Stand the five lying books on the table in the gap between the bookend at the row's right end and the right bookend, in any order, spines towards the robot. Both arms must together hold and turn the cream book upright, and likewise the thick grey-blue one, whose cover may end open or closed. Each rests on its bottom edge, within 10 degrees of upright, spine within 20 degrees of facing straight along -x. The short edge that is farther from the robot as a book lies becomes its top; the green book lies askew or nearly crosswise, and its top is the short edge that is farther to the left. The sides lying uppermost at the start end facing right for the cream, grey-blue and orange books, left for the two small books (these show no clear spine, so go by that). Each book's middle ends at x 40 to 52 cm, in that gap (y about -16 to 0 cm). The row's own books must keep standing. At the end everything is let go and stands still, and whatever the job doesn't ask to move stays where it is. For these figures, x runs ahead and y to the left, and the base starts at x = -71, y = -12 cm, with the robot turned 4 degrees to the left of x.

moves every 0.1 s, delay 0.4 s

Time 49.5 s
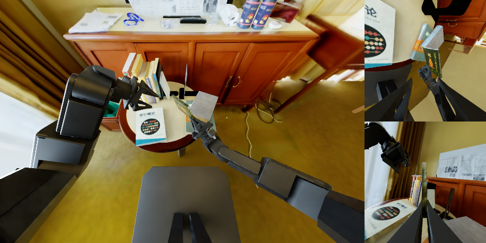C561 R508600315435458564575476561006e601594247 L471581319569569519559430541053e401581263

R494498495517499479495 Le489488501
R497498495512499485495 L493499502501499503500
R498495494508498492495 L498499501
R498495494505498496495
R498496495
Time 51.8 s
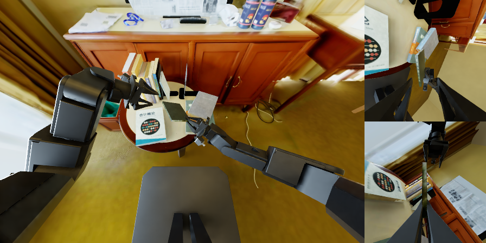C561 R502601312415477547541415534006e607587257 L473581320575562525554422532053e401583258

L520520506498498499500
L521519503497500499500
L515515501
L510512501
L505507500498500500460
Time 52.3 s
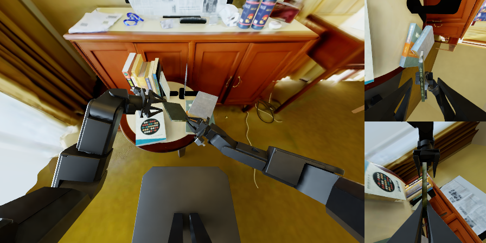C561 R502601312415477547541415534006e607587257 L481592322582550529541414531053e411595247

L503506499498500499460
L501504500499499499460
L501505500499499500481
L502503499499499499495
L501503499499499499495
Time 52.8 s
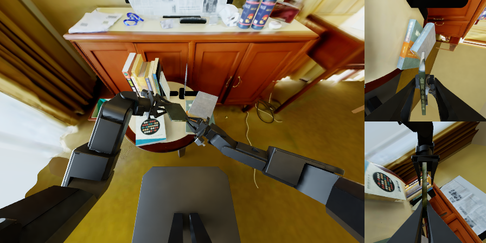C561 R502601312415477547541415534006e607587257 L486596323582550527541415532030e415597248

L501502500499500500495
R498499500 L501502499
hold
R499499500500500500532
R500499500500500500532
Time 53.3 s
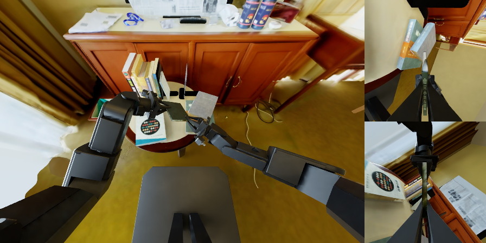C561 R503600313415477548542415533006e607587257 L486596323582550527541415533006e415597248

R500499500500500500525
R500499500500500500505
hold
hold
hold
R505500498
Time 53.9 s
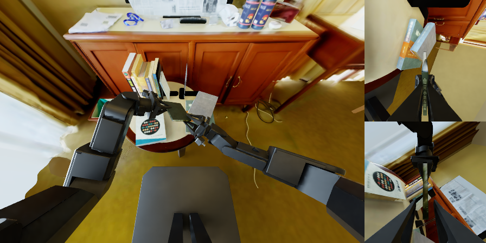C561 R502601312415477547541415533036e607587256 L486597323582550527541415533006e416598248

R510501495
R521506489
R532510486498502500500
R537515490492506501500 L500500501503499502495
R535513497488509502500 L500501501506498504495
R528506513483515505500 L501503501512497510495
R524503526479519507500 L501504502517495515495
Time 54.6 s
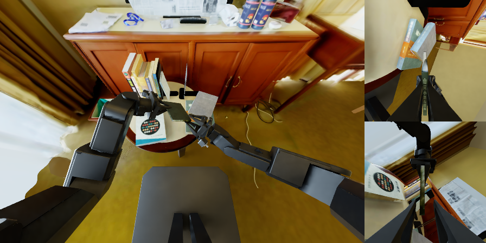C561 R506600310414476546541415532036e610585255 L486597323582550527541415533006e416598248

R517501530478520508500 L505500501522496518495
R515501533476521508500 L504501502525495520495
R511500533475521509506 L505502503525496520495
R508497532476521510506 L506504505524496521495
R509496534477521510514e480515503 L505504510524495521495
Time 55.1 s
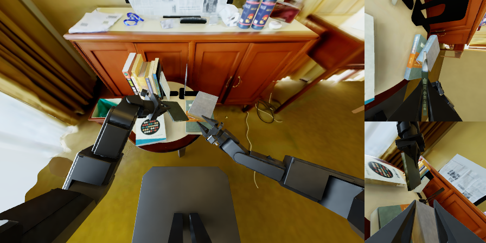C561 R521606316430488570556429544036e615584247 L484601327568558545554419522006e415598246

R510495537478521510512e477515508 L506506512523495520495
R512494539478523510520 L503512515522493521495
R512495539478522509514 L503517517521493522495
R512496539477522510520 L506516520520493521495
R514500540476523509514 L506515525521493521495e526507510
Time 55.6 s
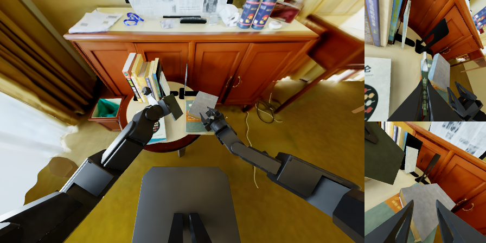C561 R529611332462522590580459544049e609588249 L483602334536548580582442497006e416598245

R516503541476523508517 L503513533520493519495e527506514
R515505540476523508510 L500514538518492516495
R517505540475524508508 L495510546513493509495
R516508539474524508500 L495507551508496502495
R517507540474524507500 L490500555505496497495
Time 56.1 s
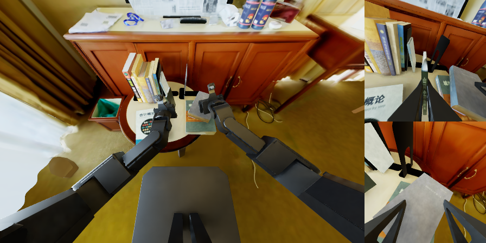C561 R534611349491558581597487520080e596591261 L482607343509518598598481494006e423601248

R518510538473524507500 L486498556502497495495
R517510533475522507500 L488496550502498496495
R516511527477520506500 L489496545501498497495
R513513517482514504500 L492501534
R510512509487510503500 L494502527
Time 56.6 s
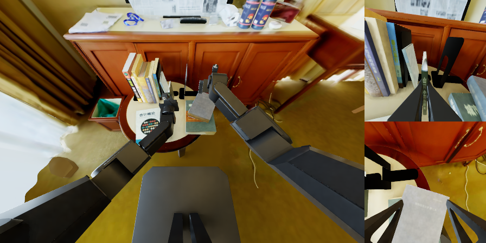C561 R541612367507587549599501483089e580583283 L482614363502502600599489498006e433600258

R506510501492506502500 L496505518
R502510497495503501500 L497505513
R499507496497501501500 L498499509
R498506496e503495502 L498495508
R498506496e504495502 L498495507
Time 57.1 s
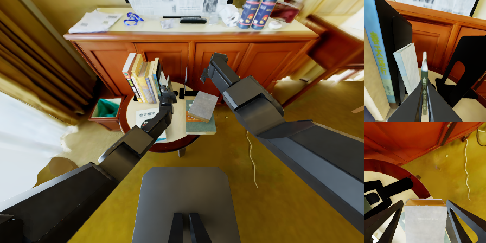C561 R546612379510597523592500460089e570568299 L479618378502501600599486499006e437596269

R503502499 L498494506
R506500501 L498494506
R503500500 L498494506
R502501499 L498494506
L498494506
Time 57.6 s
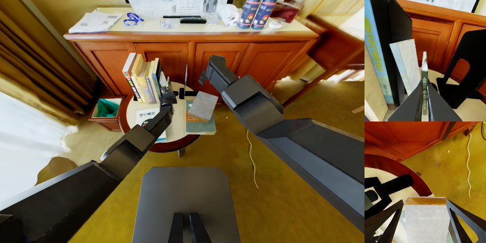C561 R544615378508598519592500460089e569567300 L479620379501500600599486499006e438596270

L498494505
L500494503
L500495502
L501495502
L501496501
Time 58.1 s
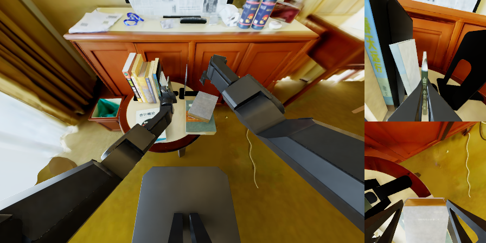C561 R545615378508598519591500459089e569567300 L478620380501501600599486499006e439595271

L501496501
L501498500
L501497500
L501498500
L501498500
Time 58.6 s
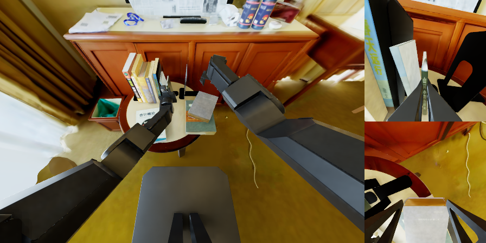C561 R545615378508598519591500459089e569567300 L478619380500501600599485500006e439595271

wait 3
R501503500 L500499500500500500514
R501507501 L500499500500500500508
R501517500 L500499500500500500506
R499526499
R498529496 L499500497
R493528495 L498499494
R491522494 L497499486
R492517493 L496498479
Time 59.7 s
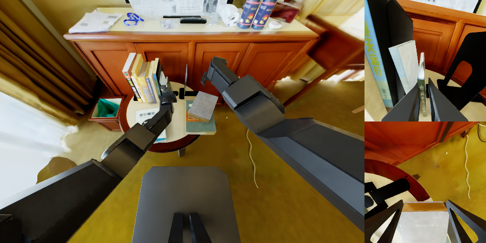C561 R548618379510597521591499458089e569567300 L478619380500501600599485500014e439595271

R493510495 L493504469
R492506495 L490507465
R491504496 L494500460498504502500
R491504496 L497493457498508503500
R491504496 L498486449497514505500
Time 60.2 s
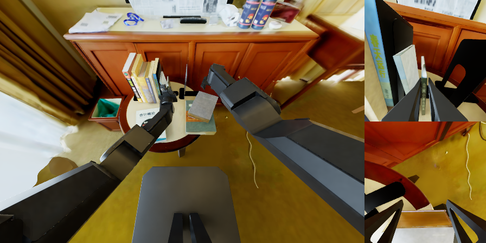C561 R549626380511597520591499458089e567568300 L478616377500500600599484500014e437596268

R491504496 L499485443494517506500
R492503495 L501480438494519507506e445487460
R495501496 L504476437494521507506e447481463
R495499493e507503496 L504476435493521505518
R494496491 L500476436493520506515
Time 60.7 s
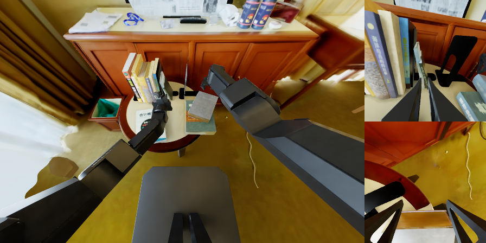C561 R548627379510598519591499458089e567568300 L473615360510507599599489491014e422598255

R493495487502498499500 L502478435492521507521
R494498482 L504479434492521507514
R490500478 L501479434492521507512
R488501476 L501480434491521506506
R488503475 L501482440492519506500e468457482
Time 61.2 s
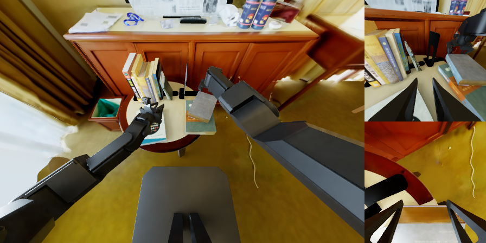C561 R544628375507598518591501458090e567570298 L472604333540522589592499460034e396586241

R489504475 L501484446493516506500e476462485
R488505473e510507491 L500488462494510503500
R488506472e511504493 L501490473496508502500
R486506471499497499500 L500497485498504501500
R488507471499497499500 L500500491
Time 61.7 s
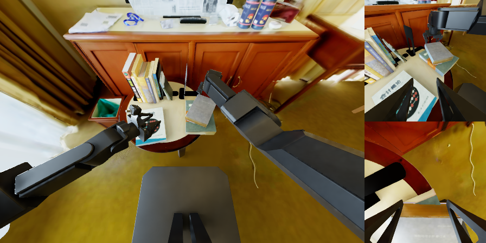C561 R541626367508598520590502457090e571576293 L472595306562540568573502432049e377565234

R487508470498497499500 L500502493
R486509468498498500500e507502495 L500502493
R486509468498498500500e508500497 L500502493
R485510466496496500500 L500503493
R486510470497496499500 L500501495
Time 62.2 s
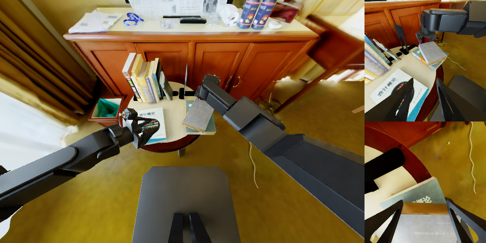C561 R537625357509597521590501456090e575578290 L472592299567543561567501426049e374559232

R488511470497497499500 L500500497
R491511475497498500500 L500499498
R493511479497497500500e504498500
R496508484497498500500e505493504
R497505486496497499500
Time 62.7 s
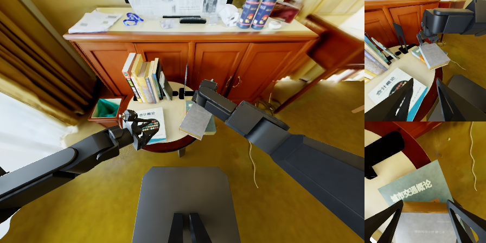C560 R533622348509597522590502456090e578575290 L473589298567544560567500426049e375555231

R499494491497498499500
R500483493497498500500
R500473491502498503500
R503467488505500506500e525479505
R505472474510501513500e532511477
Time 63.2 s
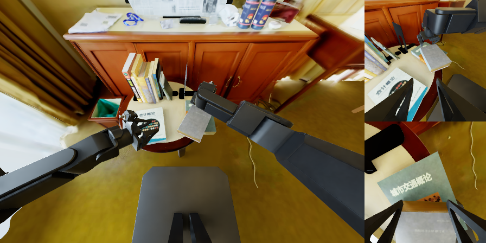C560 R531621344508597521590502457090e580572291 L473589297567544560567500426049e374555231

R505477464515500518500
R501496442513502526500
R501503434513502528500
R502498439515504531487
R502495443517506533487 Le502503497
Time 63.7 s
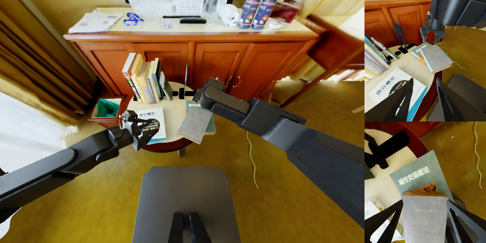C560 R532610338497596529588516456090e587572286 L473589297567544560567500426049e374555231

R503498445517508532485 Le502503496
R511502447516509530492
R516508453515509528491
R518515456514509526500
R515526462509508522500
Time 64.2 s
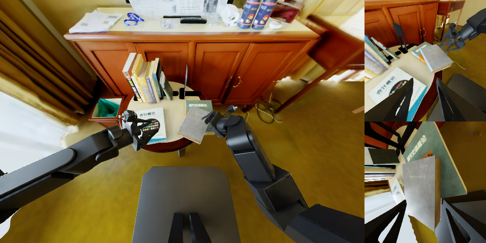C560 R532612310455572552566567465074e587600228 L473589297567544560567500425049e374555231

R513532467506506519500
R507525479504504514500
R506522486500502508500e490496491
R502510494500501504500
R502506498
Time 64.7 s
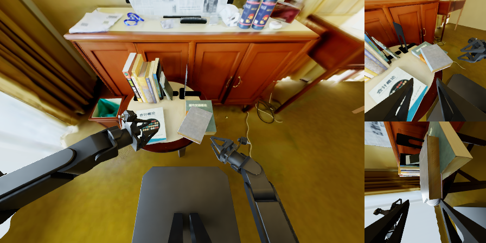C560 R535613288436523574519597487064e576593177 L472589297567544560567500426049e374555230

R501502499
hold
hold
hold
hold
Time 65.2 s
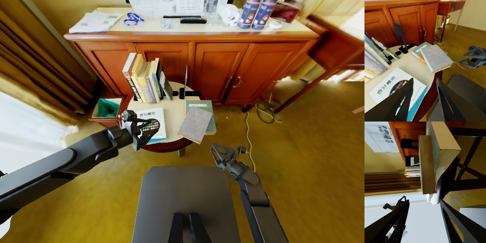C560 R537619284436513576508599489064e572591173 L473589297567544560567500426049e375555230

R497503501501501501500
R494505503503502502500
R485510508504504505506
R479512513506505506506
R474511521505504505506
R473510525504503504500e490516527
R476504527503501503500e499514528
R475502526
R480498527
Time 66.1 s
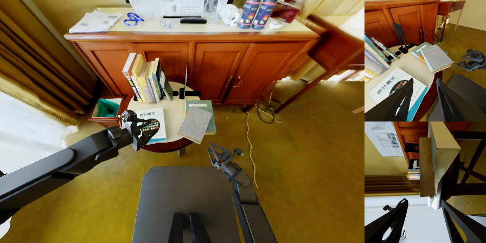C560 R533622287442505581502600496069e567593175 L473589297567544560567500425049e375555230

R481496526
R482496522e504508523
R485496518e510506520
R489497510501497500493
R496497507501499500493
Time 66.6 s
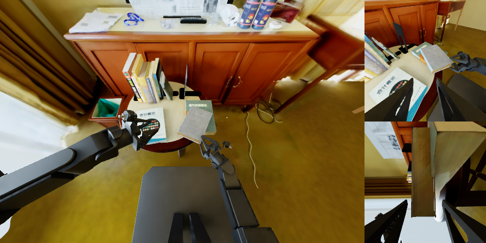C560 R524625298444501583500600499071e563599186 L473589297567544560567500425049e375555230

R498497505500499500495
R497497504e507501506
R498495504e507501506
R498494503
R499495504
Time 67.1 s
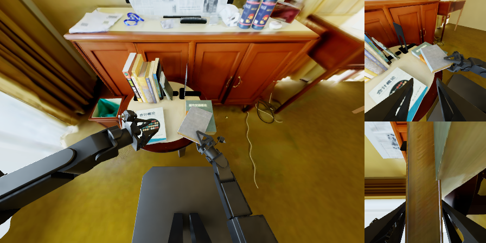C560 R519625303444501583499600499064e563602192 L473589297567544560567500425049e375555230

R499494504
R499495503
R500497501
hold
R500498500
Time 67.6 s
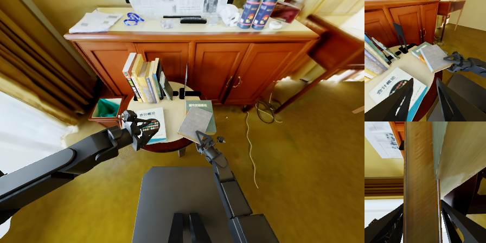C560 R519625304444501583499600498064e565602193 L473589297567544560567500425049e375555230

hold
R500499500501500500460 L500500501497500498500
R500499500501500500460 L501501503494501496500
R500499500500500500460 L501501508487501491500
R500499501500500500460 L497502516482501487500
R500496501500500500460e510499503 L494501526480501485508
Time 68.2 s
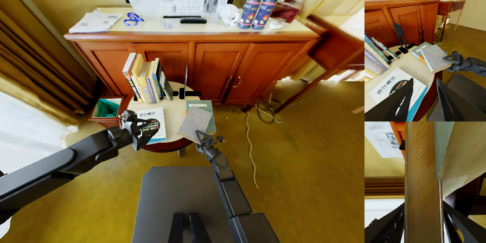C560 R518624304443500582499600499057e565602193 L473589297567544559567499425049e375555231

R500493501500500500460e512499502 L493504528476500483508
R498481499500495500490 L493505530475500482522
R495470498501492500490 L493506529474501482519
R490451494503483500490 L493507529473500483527
R485436492504475502490 L494509527473500483518
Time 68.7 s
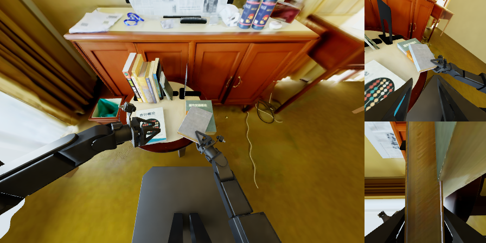C560 R519624304443500582499600499045e567602194 L476590297582542539556457429053e375555234

R485425495508472502490 L497510523473502482517
R488415503512474503490 L497510524472502482509e520524514
R491427506513482503490 L497509524475501484506e520525510
R492444502511488503490 L497505523479499485500
R493468498506494503490 L496504517486499491500
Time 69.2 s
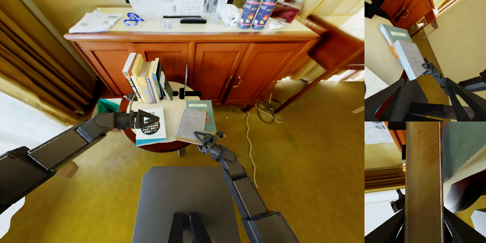C560 R515616299422509562501599487045e578601197 L475590306596523516528412462090e380562241

R495478499505498502490 L495502515492499495500e513516499
R498479501506500502490 L497497511496499497500e510513497
R498479501506500502490 L499496508499497497500
R498478501506500503490 L498503500
R498479501506500503490 L497503500
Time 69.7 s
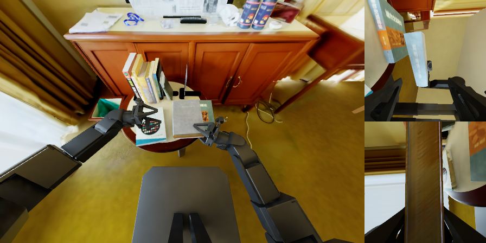C560 R512599300410504542501600493045e588601208 L475594311600503506503400498097e388572244

R498483501505499502490 L497502501
R499489502503500501490 L498502501
R499493502 L498502501
R499496500 L498501501
L498500501
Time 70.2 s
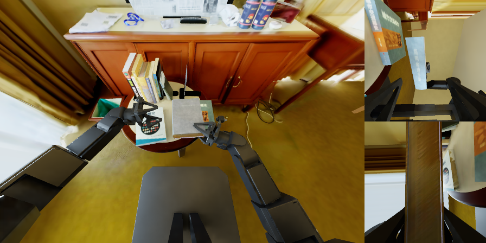C560 R512596299409502542501600496045e588601209 L476592314600499507499400499097e390576244

hold
hold
hold
hold
hold
